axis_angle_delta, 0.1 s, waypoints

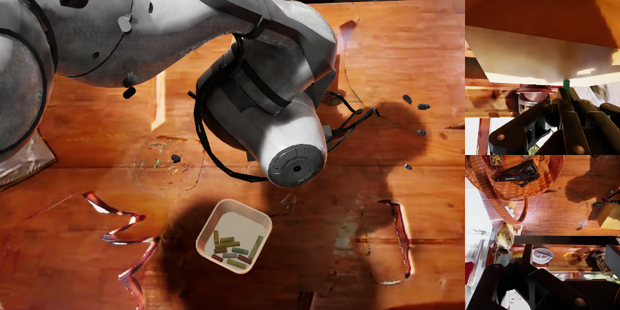R 349 -331 418, 50 2 -87, -2 100 1, 89. L 616 19 106, 87 13 -47, -14 99 0, 7. Camera 7 -8 857, 48 9 -87, 4 -100 -8

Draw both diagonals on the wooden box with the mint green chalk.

left position: -2.5 -1.3 -1.5; rotation: -0.22 0.92 0.32 2.1; gripper: 0.0
